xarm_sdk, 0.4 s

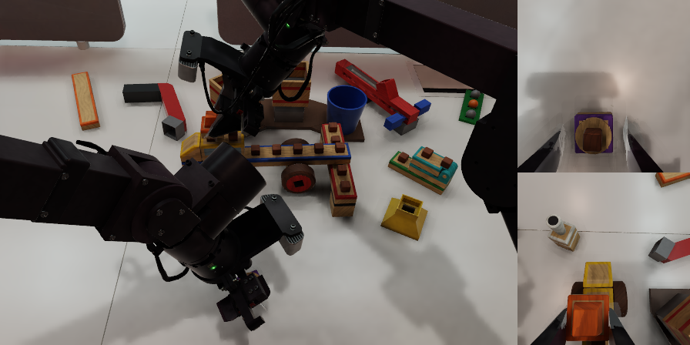R 393 89 126, -1 58 -82, 100 1 0, 31. L 204 46 22, 16 -36 -92, -91 -42 0, 51. Camera -74 40 533, 68 -2 -74, 0 -100 2
right.set_servo_cartesian([392.6, 88.6, 125.9, -179.9, -35.4, 90.7])
right.set_gripper_position(298)
left.set_servo_cartesian([203.8, 45.9, 21.7, 179.8, -23.3, -65.1])
left.set_gripper_position(496)

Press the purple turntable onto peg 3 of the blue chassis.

right.set_servo_cartesian([398.1, 92.4, 121.2, -179.4, -36.0, 91.4])
right.set_gripper_position(0)
left.set_servo_cartesian([205.4, 42.1, 13.8, 180.0, -23.5, -65.1])
left.set_gripper_position(501)
